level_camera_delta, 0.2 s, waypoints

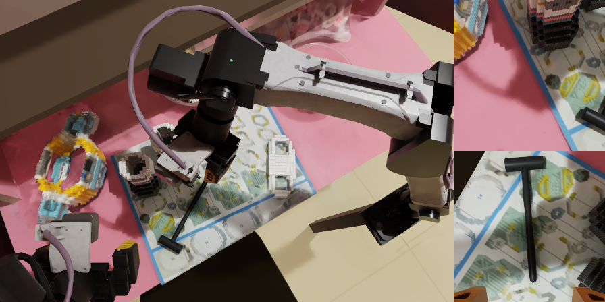R -52 554 131, -28 85 -45, -85 1 53, 41. L -211 556 -1, 1 81 58, 100 -1 0, 86. Camera 728, 0 96 28, 100 0 0

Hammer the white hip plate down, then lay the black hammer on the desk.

R492512493503494498499 L501478506507502501501
